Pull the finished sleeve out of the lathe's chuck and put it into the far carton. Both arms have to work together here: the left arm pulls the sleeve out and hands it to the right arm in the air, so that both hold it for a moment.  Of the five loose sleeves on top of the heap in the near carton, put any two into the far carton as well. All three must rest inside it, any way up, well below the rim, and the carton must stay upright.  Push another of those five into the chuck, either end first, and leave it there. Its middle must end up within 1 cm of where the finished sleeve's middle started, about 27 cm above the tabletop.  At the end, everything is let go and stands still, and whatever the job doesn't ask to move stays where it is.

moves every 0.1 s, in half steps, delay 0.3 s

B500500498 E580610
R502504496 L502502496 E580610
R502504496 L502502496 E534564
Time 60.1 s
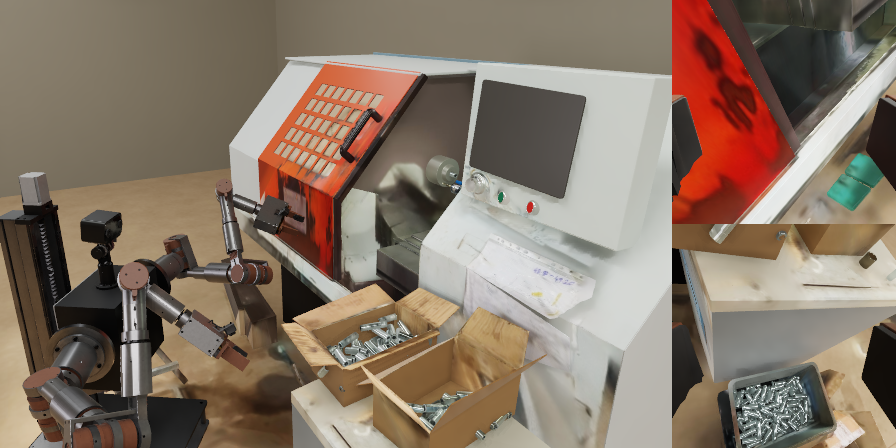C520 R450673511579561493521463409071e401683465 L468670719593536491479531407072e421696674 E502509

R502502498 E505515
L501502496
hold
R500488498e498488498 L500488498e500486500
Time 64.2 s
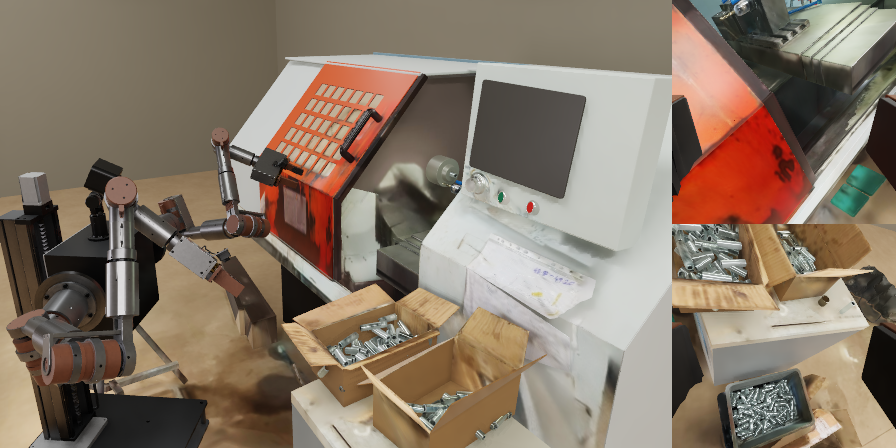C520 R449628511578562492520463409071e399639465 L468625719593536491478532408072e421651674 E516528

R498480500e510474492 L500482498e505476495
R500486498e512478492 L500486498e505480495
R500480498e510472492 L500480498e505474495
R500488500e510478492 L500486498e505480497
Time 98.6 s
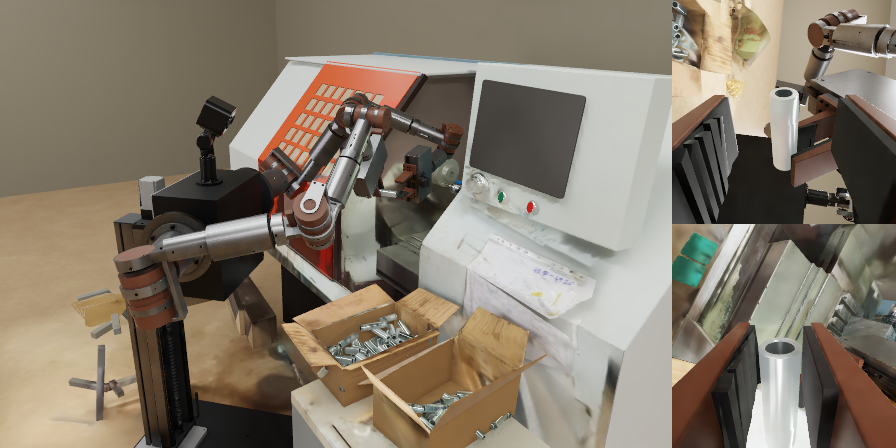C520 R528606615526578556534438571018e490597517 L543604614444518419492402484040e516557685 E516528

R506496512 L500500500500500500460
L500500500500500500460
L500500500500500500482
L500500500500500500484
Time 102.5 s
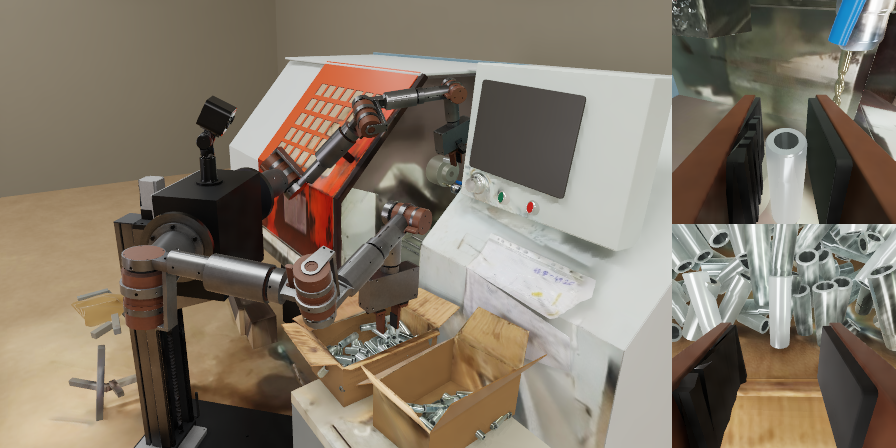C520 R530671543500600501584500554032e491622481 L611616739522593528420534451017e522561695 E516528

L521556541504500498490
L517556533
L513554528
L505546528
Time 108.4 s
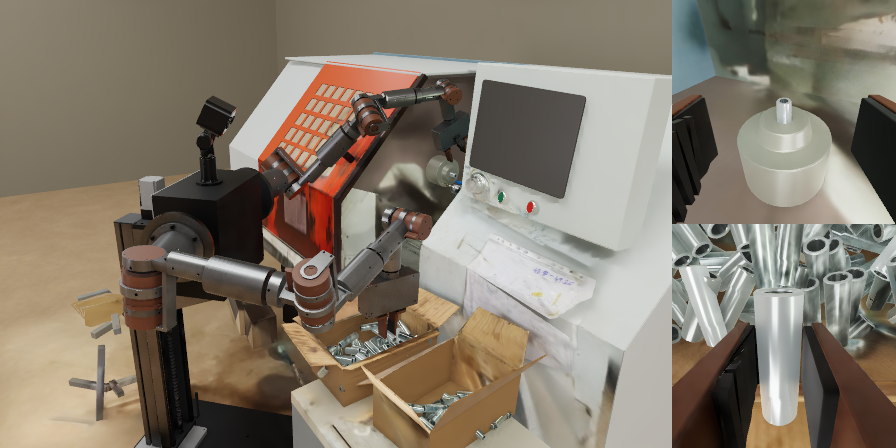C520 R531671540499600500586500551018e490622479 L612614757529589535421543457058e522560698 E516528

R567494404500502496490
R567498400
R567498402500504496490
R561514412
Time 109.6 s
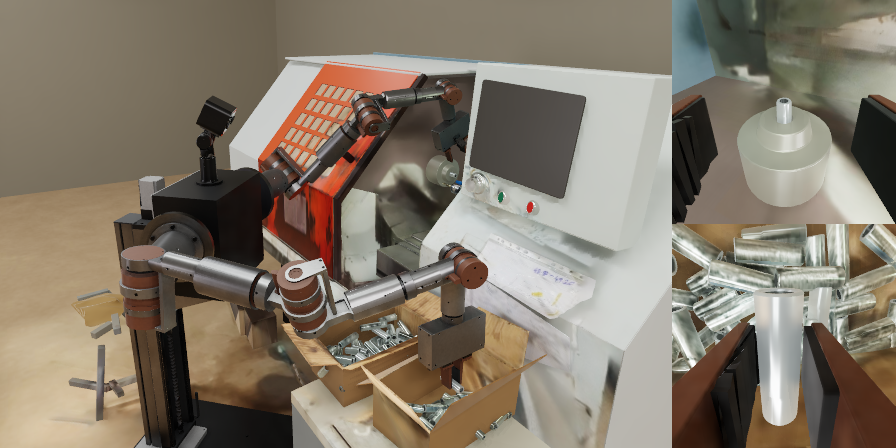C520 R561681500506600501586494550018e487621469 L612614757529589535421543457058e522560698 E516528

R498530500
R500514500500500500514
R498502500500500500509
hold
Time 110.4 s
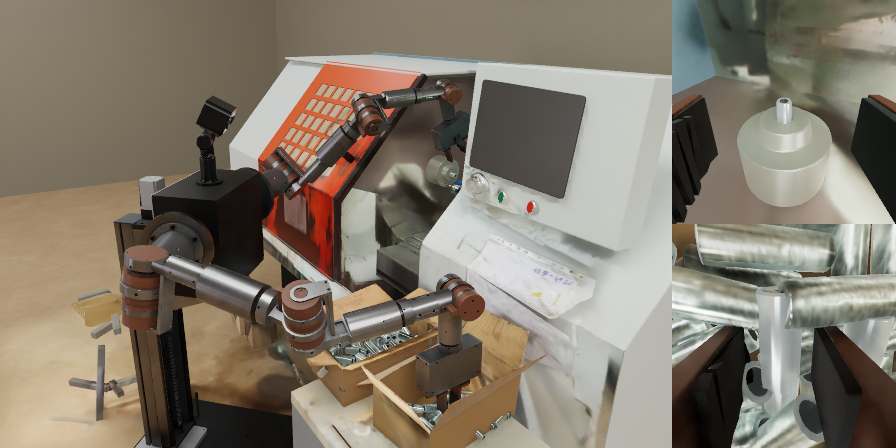C520 R560695500506600501586495551026e486629468 L612614757529589535421543457058e522560698 E516528

R500476500
R502446500
R502420500
R500398502
R500384502
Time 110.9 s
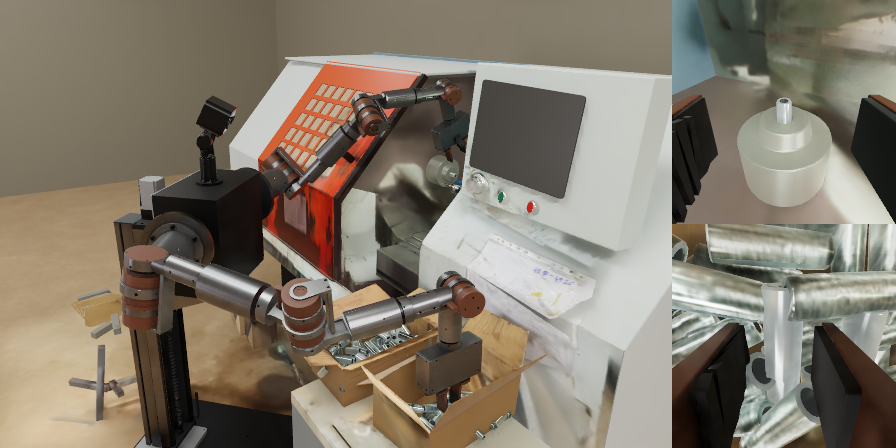C520 R560692499505600500586495551026e486627468 L612614757529589535421543457058e522560698 E516528

R481396519500496500500
R463416535
R440450552500492500500
R420478570500488502500
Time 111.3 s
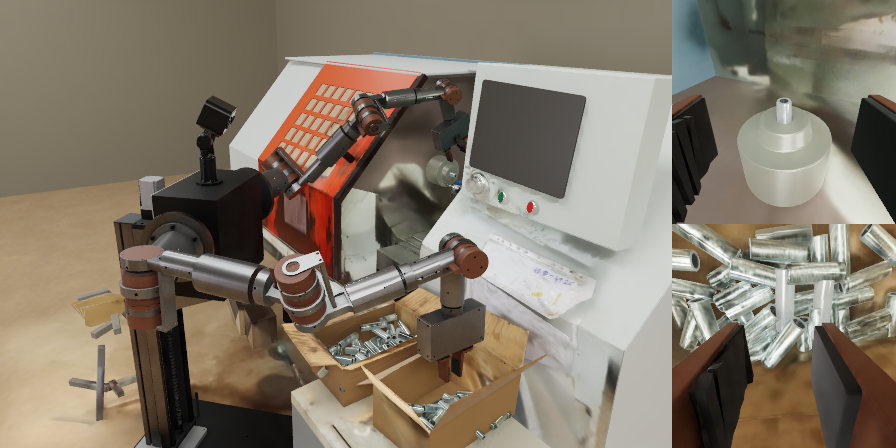C520 R559670499505600500586496550026e486617469 L612614757529589535421543457058e522560698 E516528

R412492573500490502506
R410500575500490502506
R410502573498488504500
R412502576500488504500
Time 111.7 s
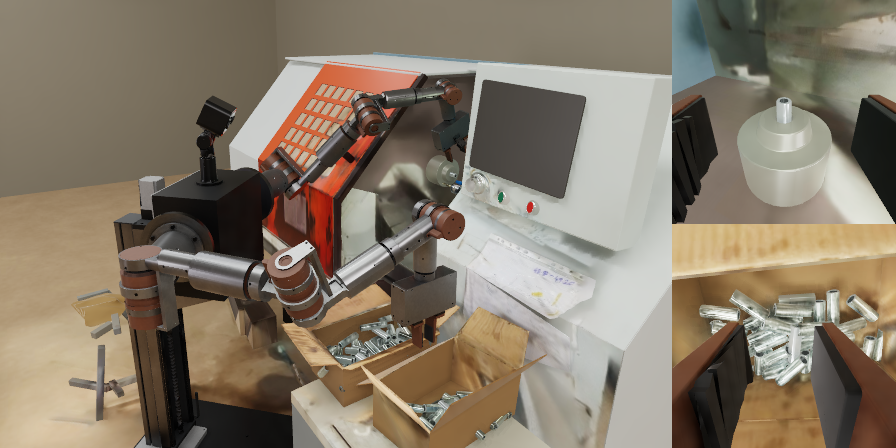C520 R544660513504600501583496556028e486614467 L612614757529589535421543457058e522560698 E516528

R424506564500490502500
R437510552500492502500
R463534533
R484556514
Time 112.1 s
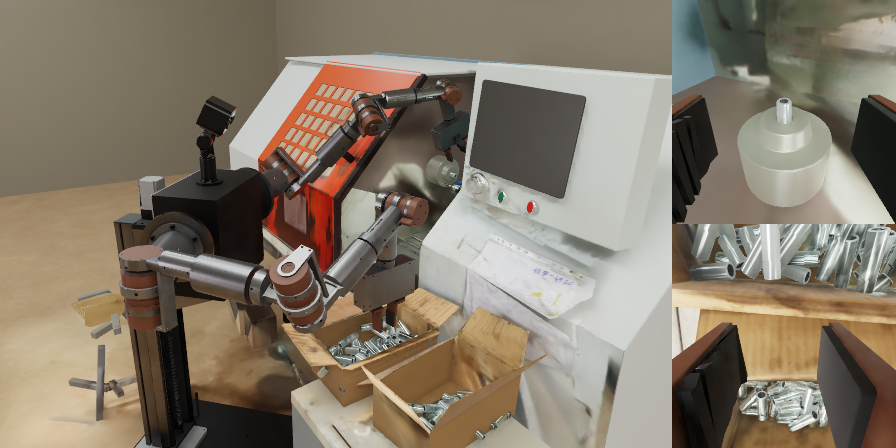C520 R525660528501600500579499561032e486617468 L613614757529589535421543457058e522560698 E516528

R492548504
R498534502
R500516500
R498504498
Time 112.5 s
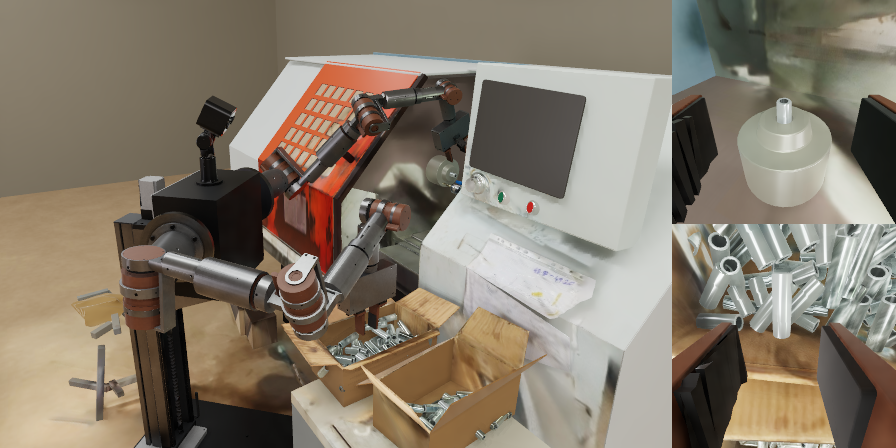C520 R517668535500600501577499564032e487621469 L613614757529589535421543457058e522560698 E516528

hold
Re502508504
Re502508504
hold
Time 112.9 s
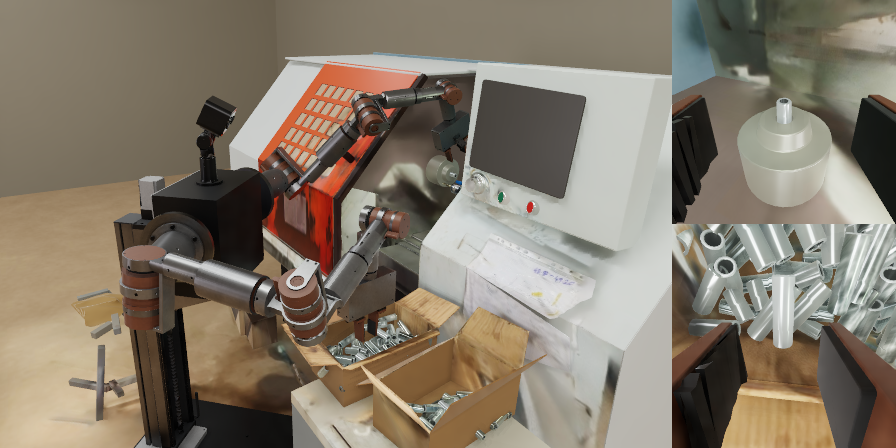C520 R517671535500600501577500564032e486624469 L613614757529589535421543457058e522560698 E516528

hold
hold
R500512502
R500522502
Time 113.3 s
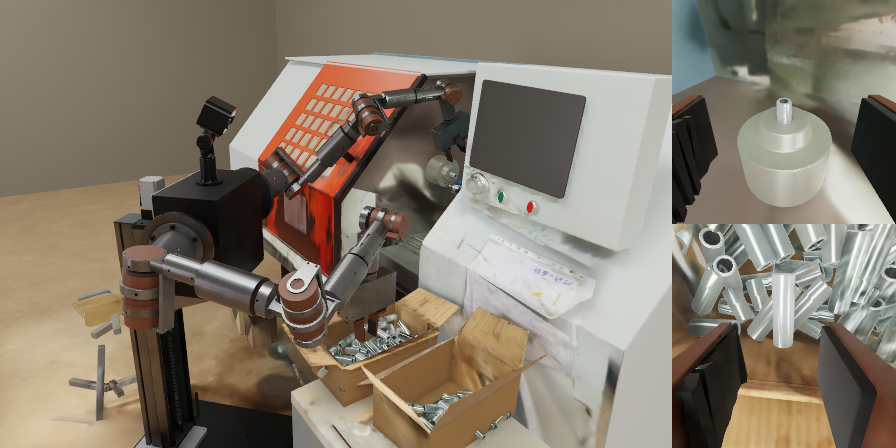C520 R517671535500600501577499564032e486625469 L613614757529589535421543457058e522560698 E516528

R500542502
R498558502
R496556500
R498546500
R500536500
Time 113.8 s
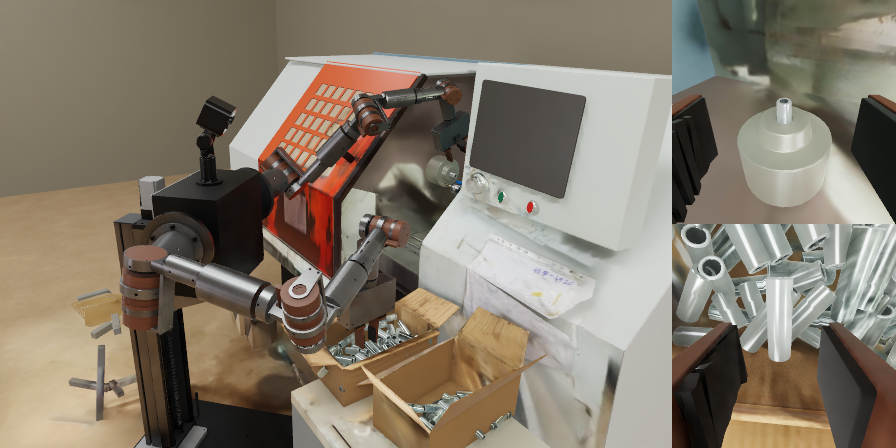C520 R517678535500600501577499564032e486628469 L613614757529589535421543457058e522560698 E516528

R498528500
R498514500500500500468
R500504500500500500468
R500502500500500500483
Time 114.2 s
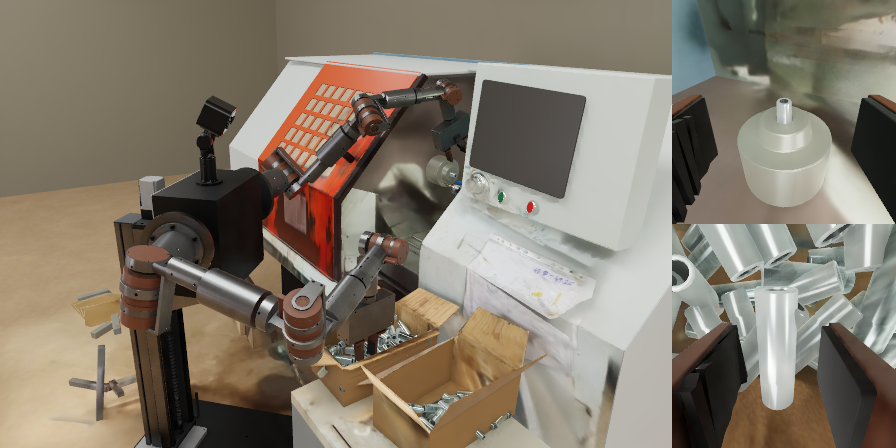C520 R517687536500600501577499563032e485633468 L613614757529589535421543457058e522560698 E516528

R500500500500500500483
R500500500500500500483
hold
R500488500
R500474500
R502444500
R502420500
R510404492
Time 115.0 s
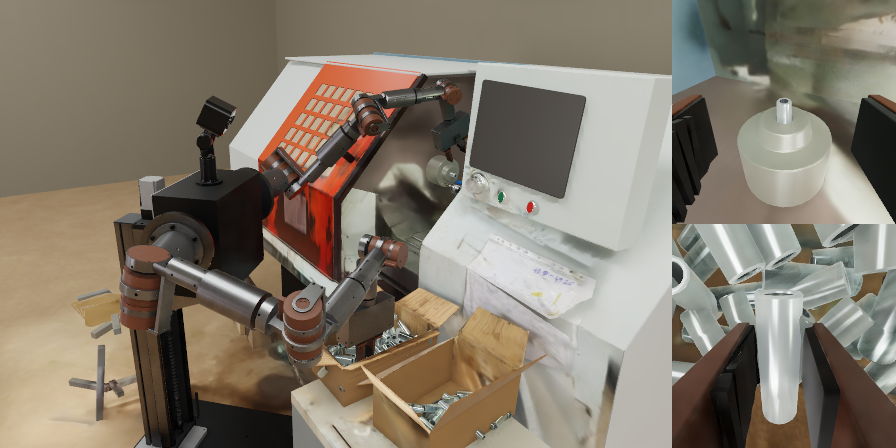C520 R517687535500600501577500563018e485633468 L613614757529589535421543457058e522560698 E516528

R519398481500502498490
R541424455500506496490
R560452436500508496490
R570476418500510498490
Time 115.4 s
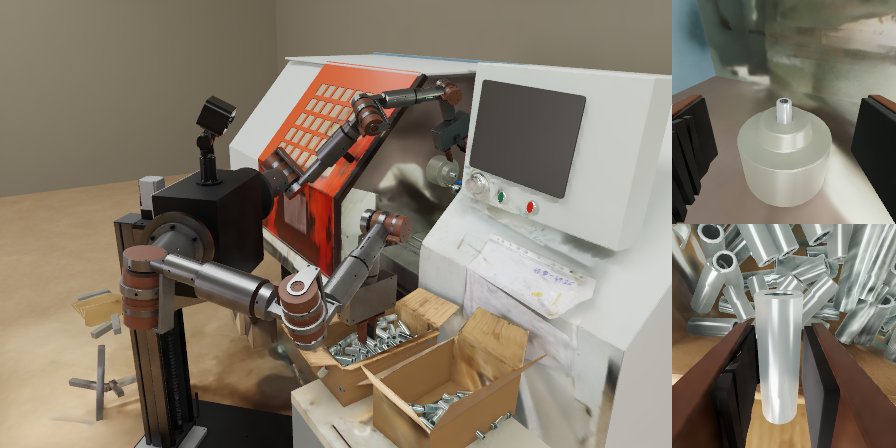C520 R518670533500600500578500563018e486625468 L613614757529589535421543457058e522560698 E516528

R577492410500510496490
R579498406500512496490
R577500408500512498490
R571514414500510498490
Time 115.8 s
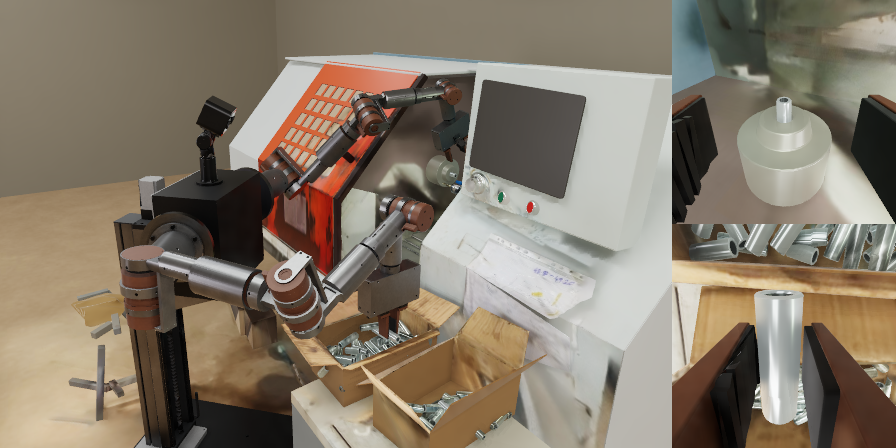C520 R531661519502600500581499559018e485617465 L612614757529589536421543457058e521560698 E516528

R566526422500508498490
R544560445500506498490
R525588469
R508606484
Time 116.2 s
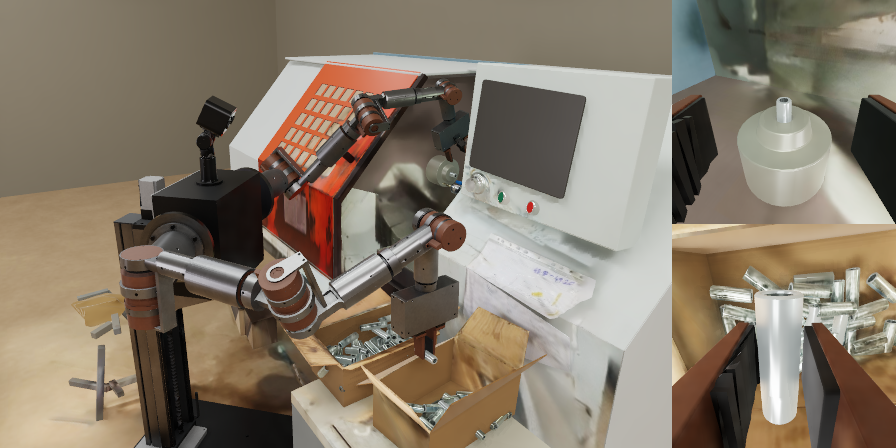C520 R546662502504600501584496554018e483615462 L612614757529589536421543457058e521560698 E516528

R500610496
R496588498
R496566500
R498544500
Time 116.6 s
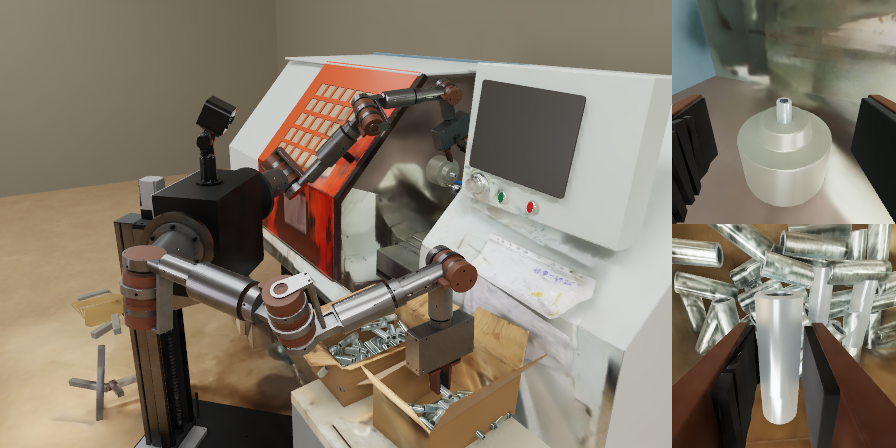C520 R554681494506600501586494551018e482624460 L612614757529589535421543457058e521560698 E516528

R498530500
R500516500500502500514
R498504500500502500509
hold
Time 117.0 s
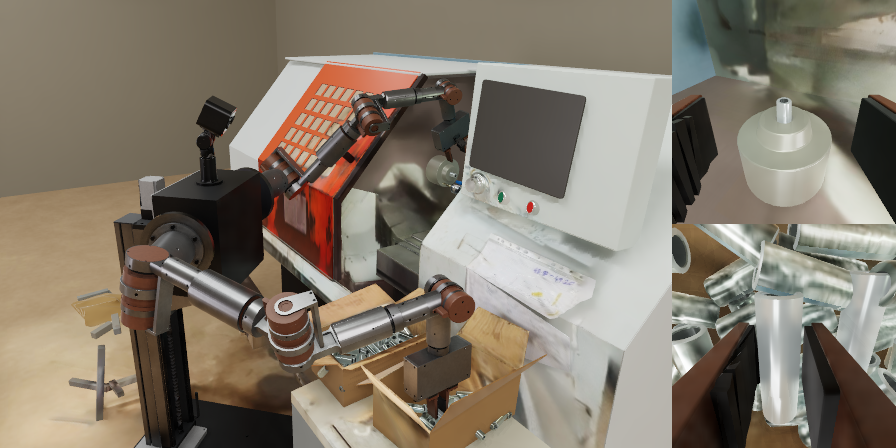C520 R553694494506600501586495551018e481631459 L612614757529589535421543457058e521560698 E516528

hold
hold
hold
R500488500
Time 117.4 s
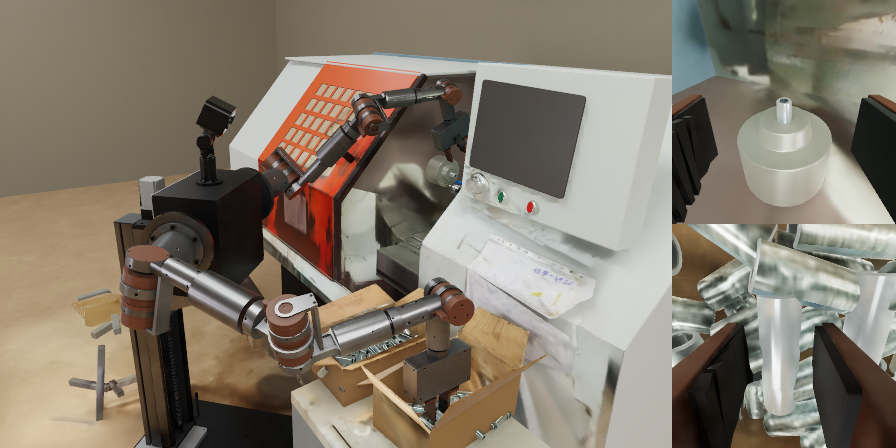C520 R553695494506600501586495551026e481631459 L612614757529589535421543457058e521560698 E516528

R502474500
R500448500
R498422500
R496400502500500500531
R494386502500500500531
R496396502500498498511
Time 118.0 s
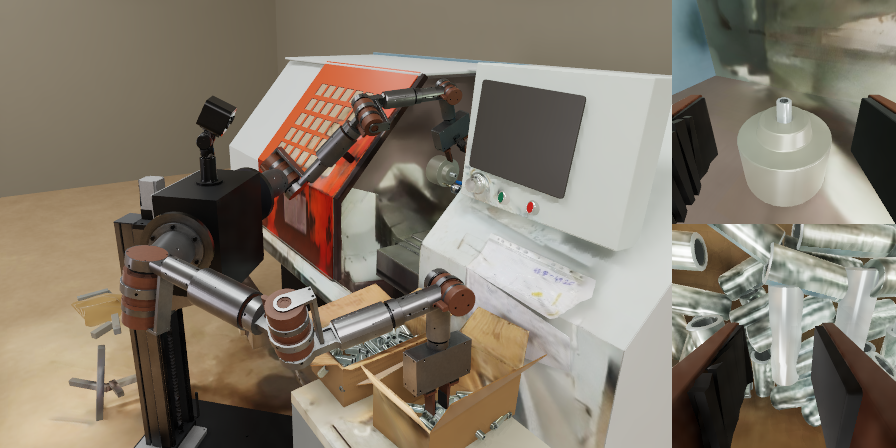C520 R553687493505600500586496551026e481627459 L612614757529589535421543457058e521560698 E516528

R496410502
R498438502
R500462502
R498482502
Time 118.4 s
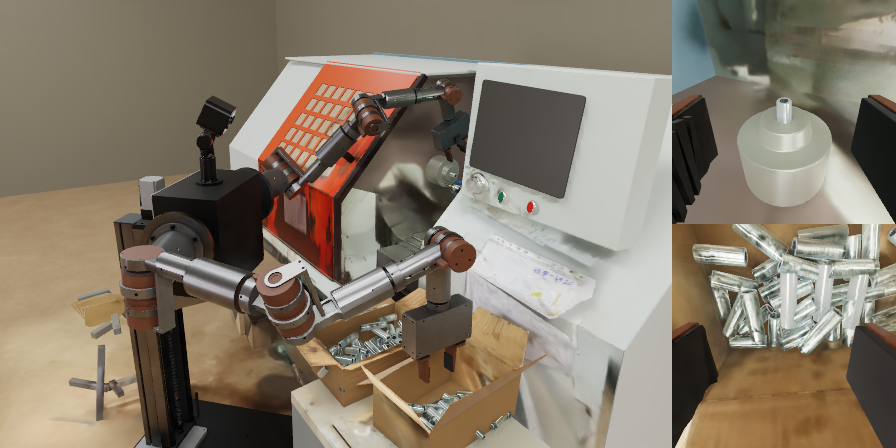C520 R551666493505600500586496550058e482617460 L612614757529589535421543457058e522560698 E516528

R500496500
hold
hold
hold
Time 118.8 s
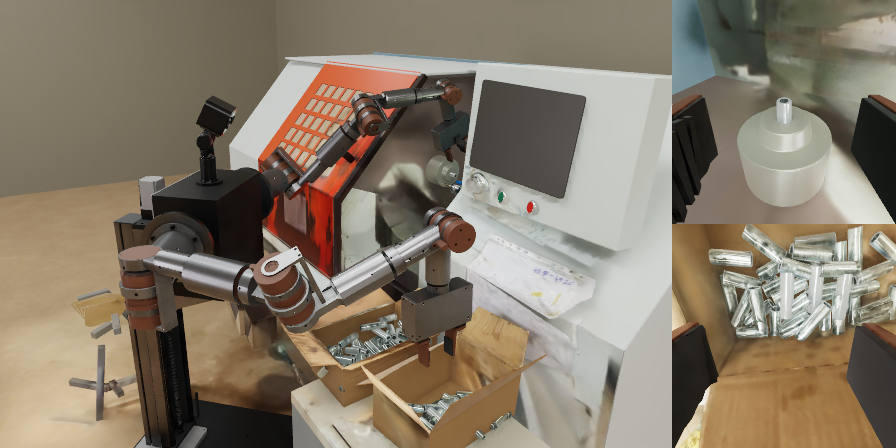C520 R551658493505600500586495550058e482612461 L612614757529589535421543457058e522560698 E516528

hold
hold
hold
hold
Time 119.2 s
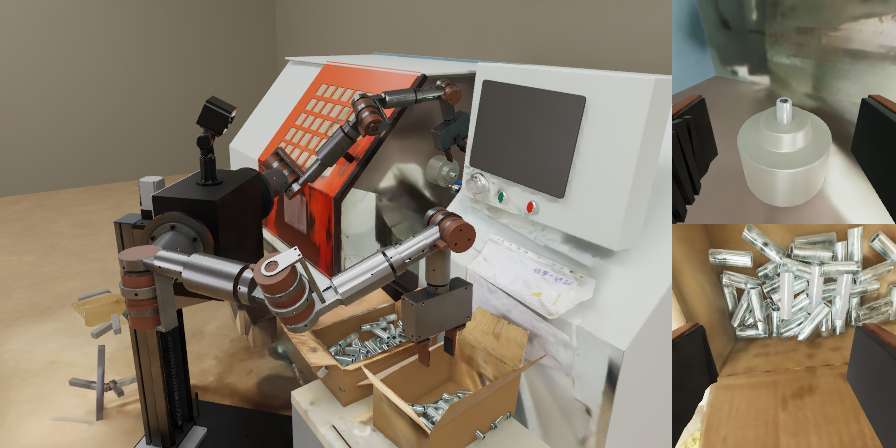C520 R551658493505600500586495550058e482612461 L612614757529589535421543457058e522560698 E516528

hold
hold
hold
hold
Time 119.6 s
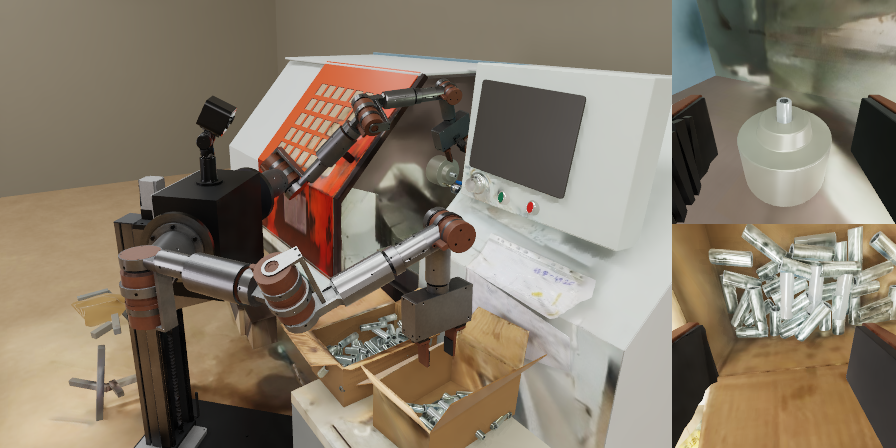C520 R551658493505600500586495550058e482612461 L612614757529589535421543457058e522560698 E516528

hold
hold
hold
hold
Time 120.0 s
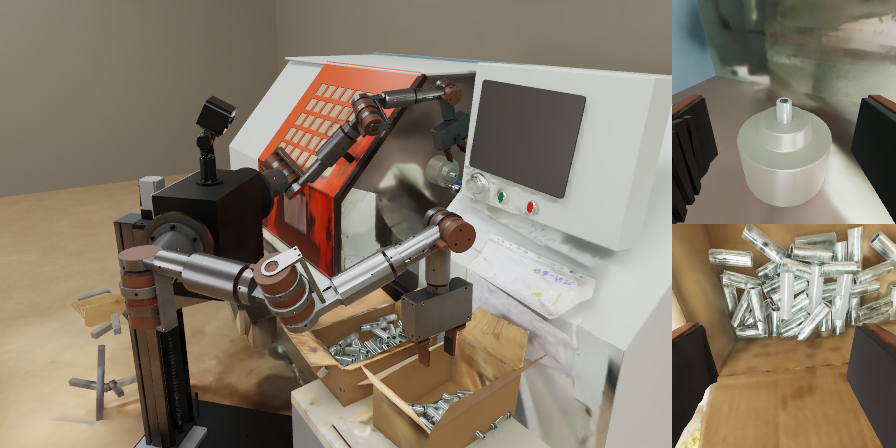C520 R551658493505600500586495550058e482612461 L612614757529589535421543457058e522560698 E516528

done
